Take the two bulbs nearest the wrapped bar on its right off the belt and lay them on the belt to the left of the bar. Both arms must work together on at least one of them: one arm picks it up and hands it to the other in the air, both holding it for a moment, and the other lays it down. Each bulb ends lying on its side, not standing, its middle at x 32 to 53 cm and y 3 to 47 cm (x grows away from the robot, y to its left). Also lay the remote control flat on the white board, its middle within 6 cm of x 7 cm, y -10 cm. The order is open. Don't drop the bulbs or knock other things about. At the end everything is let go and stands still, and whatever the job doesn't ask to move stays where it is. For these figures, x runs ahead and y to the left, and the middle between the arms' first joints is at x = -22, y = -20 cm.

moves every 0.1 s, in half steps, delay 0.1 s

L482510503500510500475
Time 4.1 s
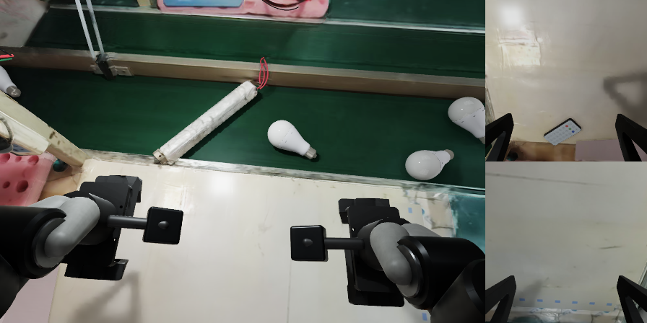C567 R536609259500600499506501600089e589520205 L448605268500600504492504400089e389519216

L464522504498522500475
L432538508498534504487
L418552501494542504500
L410556499494546504500
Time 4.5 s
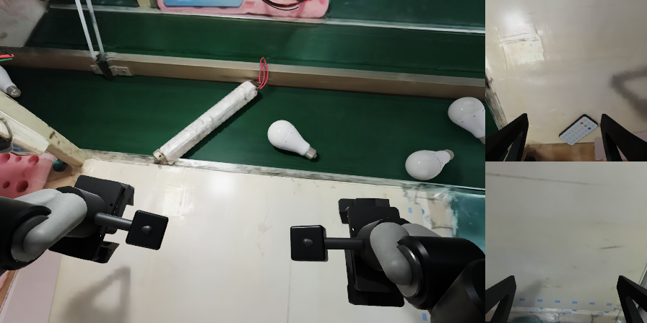C567 R536609259500600499506501600089e589520205 L442609271502600505473506404063e388516212

L406554503494546504500e497490484
L408554507496548504500
L411550513500548502500
L424548508498548500500
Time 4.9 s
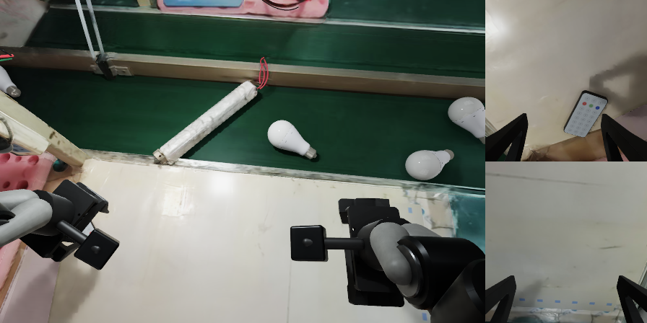C567 R536609259500600499506501600089e589520205 L423620273501600502443502418064e387516209

L426550506496544502500
L448538505498536502500
L466530502498526500500
L486516501498514498500
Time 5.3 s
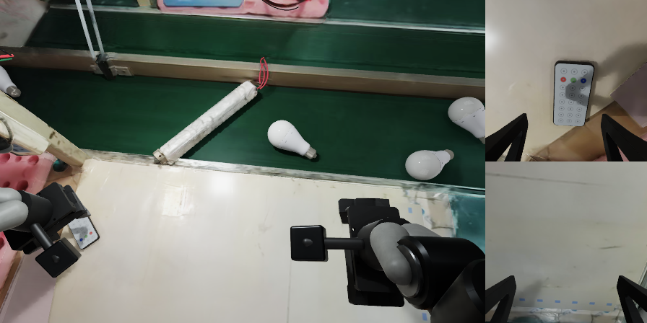C567 R536609259500600499506501600089e589520205 L409628274500600500423500436064e387519211

L498508500
L504502498
L504502498
L504502498
hold
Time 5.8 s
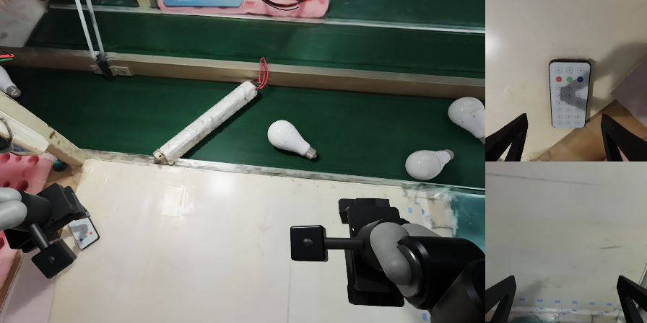C567 R536609259500600499506501600089e589520205 L408629275500600500421500439064e387521212

hold
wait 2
L496520498
L490540497
L490548493
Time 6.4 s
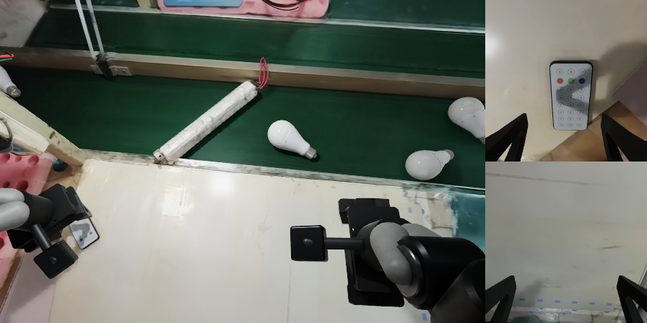C567 R536609259500600499506501600089e589520205 L408631275501600500420501440064e387522213

L494542496
L500524504
L498514504
L496508502
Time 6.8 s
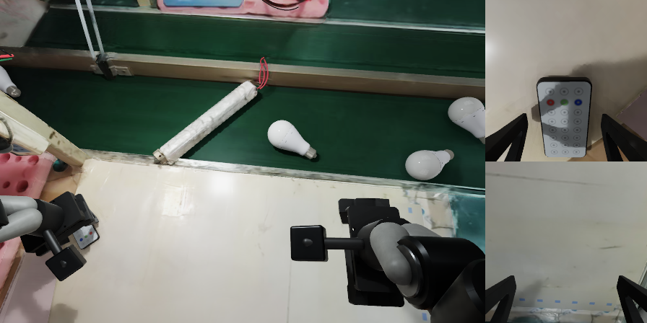C567 R536609259500600499506501600089e589520205 L408638274501600499419500441064e387527215

L492506502
L494502504502498502460
L494500504502498502460
L496500504502500502460
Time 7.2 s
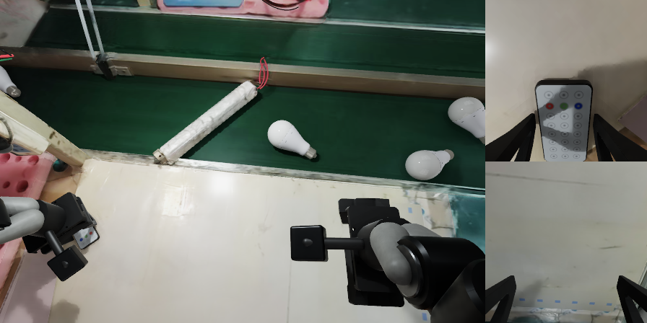C567 R536609259500600499506501600089e589520205 L407639274501600499420500441046e387527215

L496500502502500502460
L496500502500500502460
L496500500500498502460
L498478500
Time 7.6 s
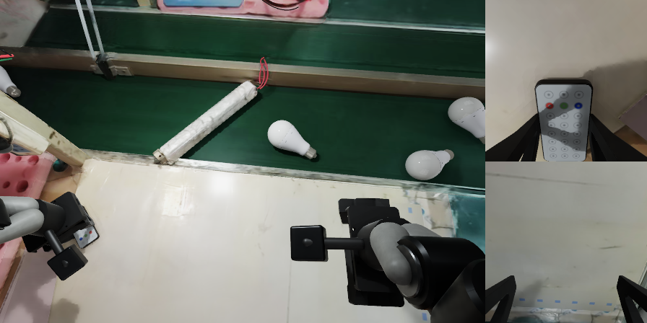C567 R536609259500600499506501600089e589520205 L407639274501600500420501441041e387527215

L498456500
L498444500
L496448496
L499474490
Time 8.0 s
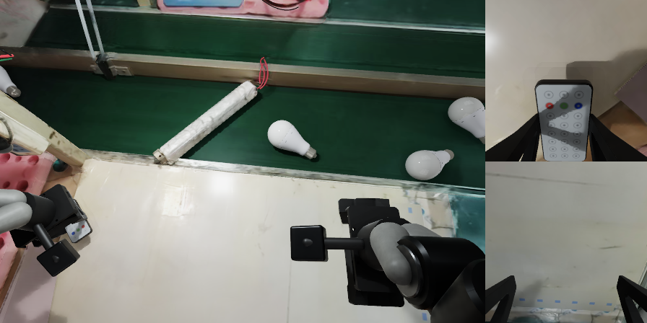C567 R536609259500600499506501600089e589520205 L406631276500600502420501440041e387523213

L501492490
L503500488
L503502488
L503500488
L503500490
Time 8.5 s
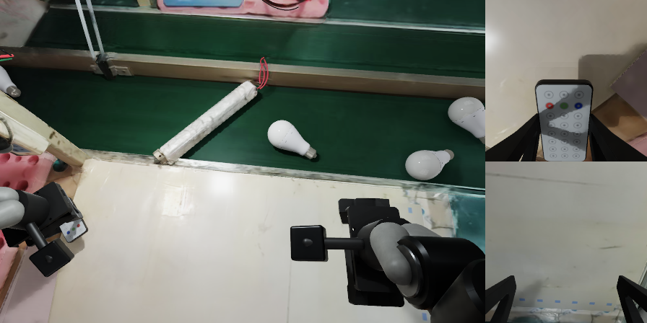C567 R536609259500600499506501600089e589520205 L406629276500600502420501440041e387521212

L502500492
hold
hold
hold
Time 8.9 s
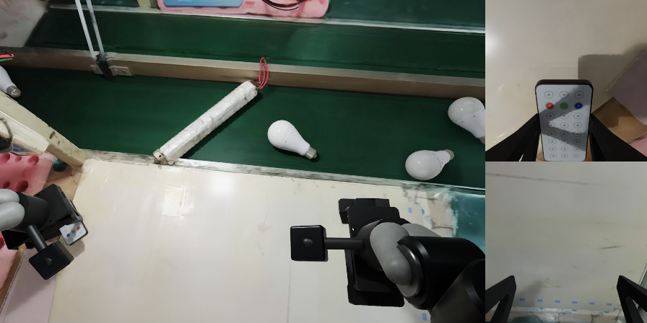C567 R536609259500600499506501600089e589520205 L406629275500600501420500440041e387521212

hold
L530500494500492500490
L557498487500482500490
L595498480500470498490
L613496479502462500490
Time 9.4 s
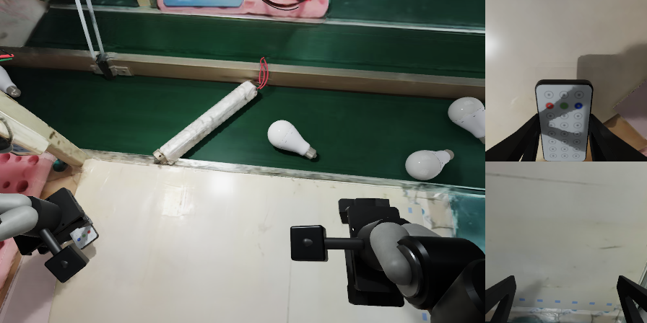C567 R536609259500600499506501600089e589520205 L414629272500600500426500433041e387521212

L627494475502460500490
L635496474500460498490
L635496476500460498490
L637498474502460498490
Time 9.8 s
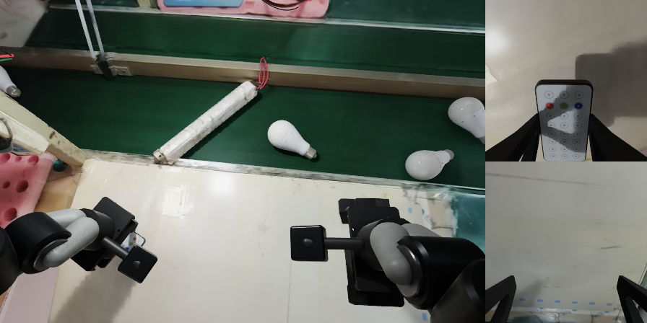C567 R536609259500600499506501600089e589520205 L438628267499600501449500414041e389525215

L634500468500464498490
L630504466498466496490
L591522479498476496490
L561542486500488496490
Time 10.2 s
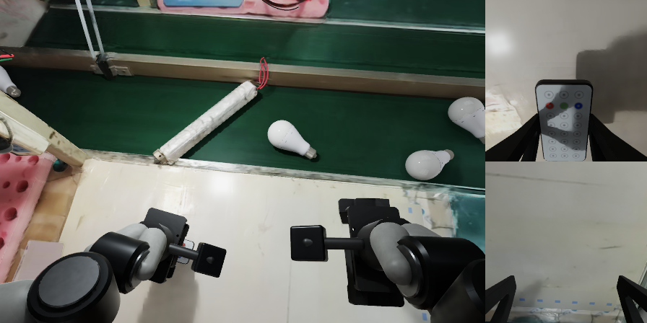C567 R536609259500600499506501600089e589520205 L463628262500600500473500404041e396538226

L522548497502494500490
L504544504
L500528508
L500518508
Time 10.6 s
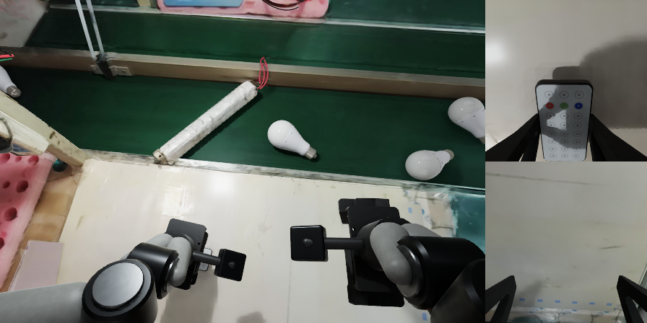C567 R536609259500600499506501600089e589520205 L468636259500600498477498403041e400547229

L503510510
L503508510
L503504512504500500520
L501502512504500500520
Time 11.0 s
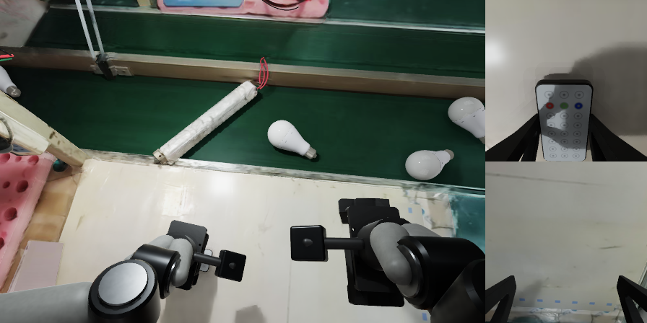C567 R536609259500600499506501600089e589520205 L468638259500600498477498403042e400548229

L501502510504498500518
L501502510
L500502508
L498500508
